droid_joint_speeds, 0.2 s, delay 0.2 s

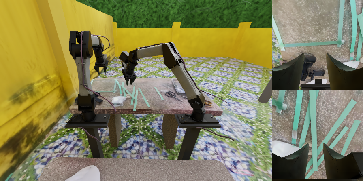R joints 53 130 116 -51 10 25, 320 99 88, 39 24 -89, 46 -89 -4, 30. L joints 2 106 96 -61 1 2, 389 321 149, 32 -1 -95, -1 -100 1, 46. Camera -501 42 469, 88 0 -48, 0 -100 0

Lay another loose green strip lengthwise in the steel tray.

[0.00, 0.00, 0.00, 0.01, 0.01, 0.00, 0.64, 0.00, 0.00, 0.00, 0.00, 0.00, 0.00, 0.47]
